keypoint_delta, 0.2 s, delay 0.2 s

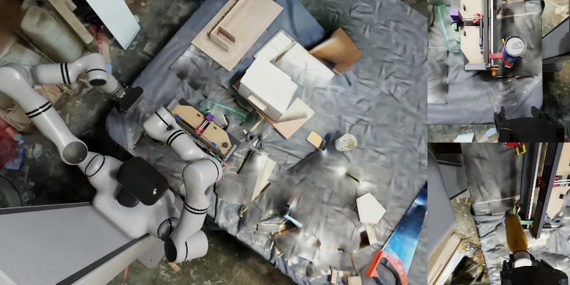R -28 1079 104, 40 86 -32, 63 -1 78, 36. L -343 1114 351, 1 100 0, -62 0 -78, 63. Camera 1321, 0 98 17, 100 0 0

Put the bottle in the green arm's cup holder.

R501508499522499528477500473 L500500500497500497503500504
